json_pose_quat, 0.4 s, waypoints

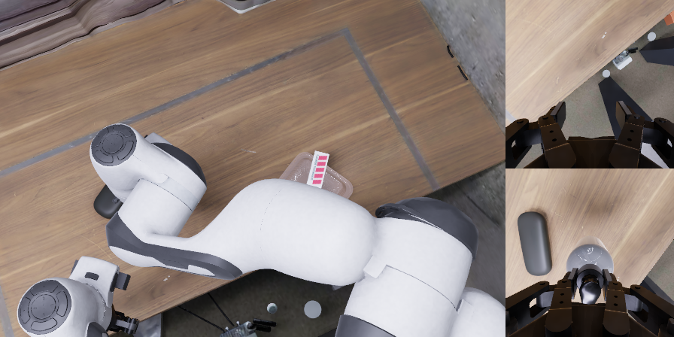R 477 98 203, -2 2 -100, -89 -46 1, 29. L 300 245 222, -1 0 -100, -64 -77 1, 59. Camera 152 20 1273, 28 -13 -95, -41 -91 0
{"right": {"position": [0.477, 0.098, 0.203], "rotation": [0.003, -0.856, 0.517, 0.015], "gripper": 0.029}, "left": {"position": [0.300, 0.245, 0.222], "rotation": [0.003, 0.941, -0.338, -0.003], "gripper": 0.059}}

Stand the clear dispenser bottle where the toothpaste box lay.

{"right": {"position": [0.472, 0.109, 0.185], "rotation": [0.000, -0.851, 0.525, 0.001], "gripper": 0.000}}
